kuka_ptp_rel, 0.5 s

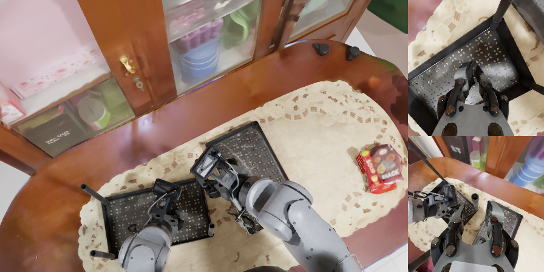R joints -95 -79 79 -125 -79 -11 56, 414 -116 219, 72 37 -58, 46 -89 0, 45. L joints 79 -90 -60 -82 90 -16 -46, 390 -8 26, 41 -41 -81, -71 -71 0, 0. Camera 208 -12 1222, 26 -13 -96, -45 -89 0

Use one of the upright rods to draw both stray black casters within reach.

R: PTP_REL {A1 3.30, A2 -0.92, A3 -1.13, A4 2.66, A5 -0.41, A6 0.04, A7 0.54}
R: GRIP(0.0)
L: PTP_REL {A1 1.33, A2 1.13, A3 0.19, A4 0.83, A5 0.40, A6 0.15, A7 2.73}
